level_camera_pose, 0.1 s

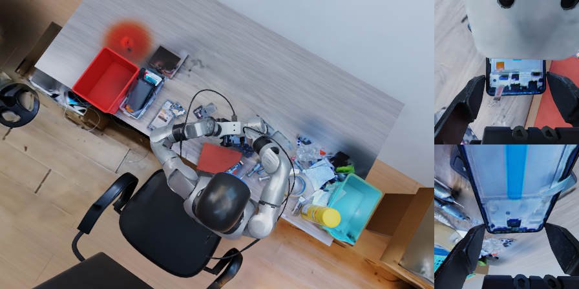R 183 1143 212, 29 96 -2, 2 1 100, 73. L 56 1145 213, 56 83 -3, 1 -4 -100, 74. Camera 1218, 0 99 15, 100 0 0
R546786303529596498502501600073 L514786303556583497501496400074

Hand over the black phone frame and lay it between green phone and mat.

R546786303529596498502501600082 L514786303556583497501496400058
